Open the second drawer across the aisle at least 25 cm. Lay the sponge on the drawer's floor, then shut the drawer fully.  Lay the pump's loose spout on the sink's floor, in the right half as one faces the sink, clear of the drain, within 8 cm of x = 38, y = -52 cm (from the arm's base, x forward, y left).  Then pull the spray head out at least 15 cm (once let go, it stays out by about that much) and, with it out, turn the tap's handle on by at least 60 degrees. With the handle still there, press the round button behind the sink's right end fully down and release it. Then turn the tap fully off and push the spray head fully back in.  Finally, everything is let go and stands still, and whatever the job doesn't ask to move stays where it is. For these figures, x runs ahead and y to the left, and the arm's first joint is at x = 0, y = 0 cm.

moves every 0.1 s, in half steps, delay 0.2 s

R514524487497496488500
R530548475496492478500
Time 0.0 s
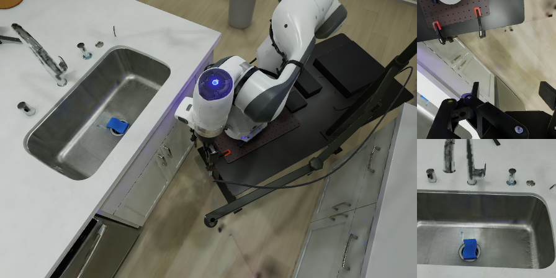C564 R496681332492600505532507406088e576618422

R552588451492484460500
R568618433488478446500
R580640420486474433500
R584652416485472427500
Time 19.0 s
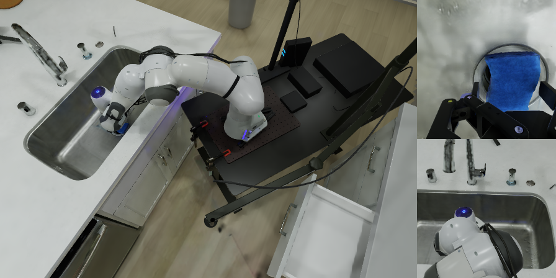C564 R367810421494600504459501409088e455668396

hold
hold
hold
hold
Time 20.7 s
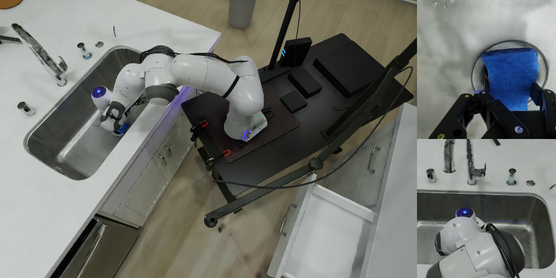C564 R365810421492600503460500408059e455669397

hold
R509470496
R513440490
R523392478
R531350468500498500490
R545318454500492500490
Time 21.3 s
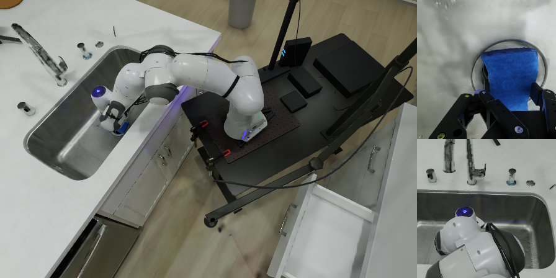C564 R365808421492600504460500408059e456666396

R558302444497490499490
R569296436496486500490
R577296435496482500490
R583300432496478500490
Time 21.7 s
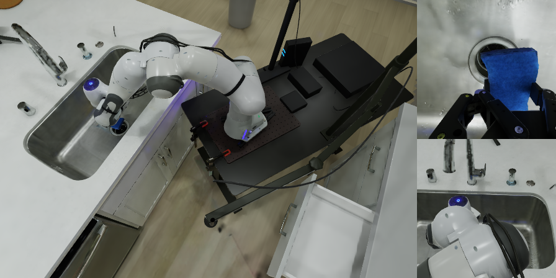C564 R366782414490599504466500406059e464647393

R584304429494474501490
R593314421494470501490
R599322414495468503490
R616346399496464502490
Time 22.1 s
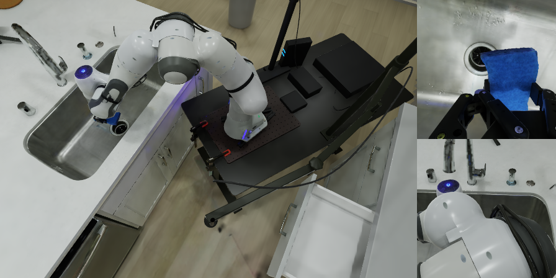C564 R372758406489599502476499403059e477629392

R630368386496462502490
R646404373497458499490
R656432367496458497490
R662466366496458497490
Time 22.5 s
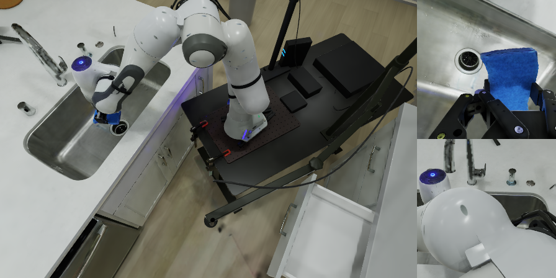C564 R385737391489599499494498400059e495615393

R662490366498460496490
R662504370499460498490
R656512371499462498490
R639510381498466501490
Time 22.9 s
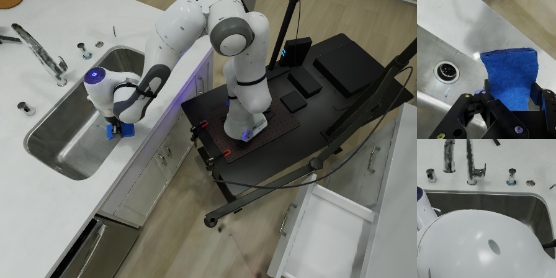C564 R410733368494600496518497402058e511607395

R621508392499470503490
R590502420498478505490
R567498440498486505490
R536494468498494505490
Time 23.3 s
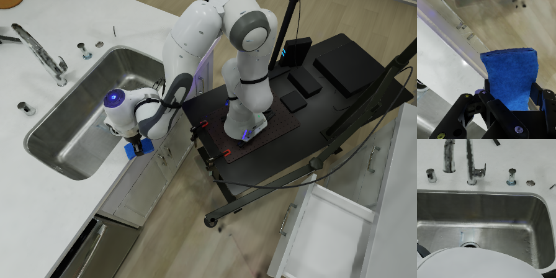C564 R429737350498600496537497407058e519606395

R515490484498500505490
R503488492497504508490
R499488494497504508490
R499488494497504508490
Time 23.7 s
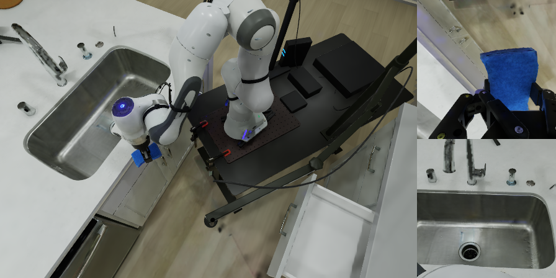C564 R434737347499600496541497409058e521605395

R499488494497504508490
R502490495498504505490
R503492496
R501496497
